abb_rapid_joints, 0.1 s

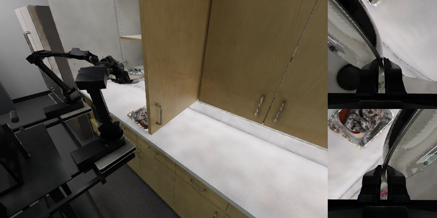R joints 54 -20 24 -30 59 -76, 287 -66 423, 61 12 -78, 49 72 50, 8. L joints -46 -35 35 35 63 77, 278 174 422, 65 2 -76, -58 67 -47, 7. Camera -228 -897 780, 61 59 -52, 70 -72 0
T_ROB_R: MoveAbsJ [54.1,-20.4,23.7,-30.1,58.9,-75.8], vmax, fine, tool0;
T_ROB_R: g_MoveTo 8.5;
T_ROB_L: MoveAbsJ [-46.2,-34.9,34.8,34.8,62.5,77.0], vmax, fine, tool0;
T_ROB_L: g_MoveTo 7.5;

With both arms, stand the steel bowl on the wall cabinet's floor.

T_ROB_R: MoveAbsJ [53.3,-20.1,23.1,-31.2,59.8,-75.3], vmax, fine, tool0;
T_ROB_R: g_MoveTo 0.0;
T_ROB_L: MoveAbsJ [-45.9,-33.5,33.3,35.4,62.2,77.6], vmax, fine, tool0;
T_ROB_L: g_MoveTo 0.0;
